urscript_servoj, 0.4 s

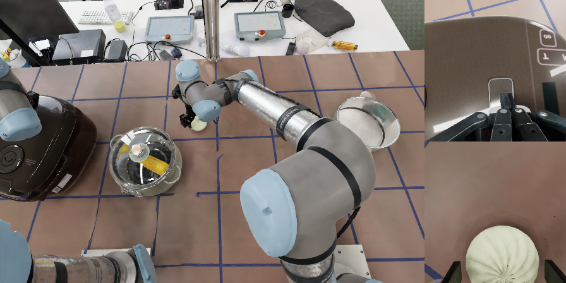R joints 116 -43 69 -117 -90 -16, 626 84 31, -1 0 -100, 67 -75 -1, 88. L joints -61 -98 -106 -42 110 -40, 547 636 239, 13 47 -87, 96 -27 0, 0. Camera 182 -2 803, 40 3 -91, -2 -100 -4
servoj([2.0312, -0.7566, 1.2076, -2.0438, -1.5758, -0.2738]) # right
rq_move(0) # right
servoj([-1.0604, -1.7189, -1.8573, -0.7402, 1.9283, -0.7056]) # left
rq_move(255) # left

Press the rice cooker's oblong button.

servoj([2.0312, -0.7809, 1.1943, -2.0106, -1.5758, -0.2737]) # right
servoj([-1.0830, -1.6666, -1.8258, -0.8300, 1.9371, -0.7267]) # left
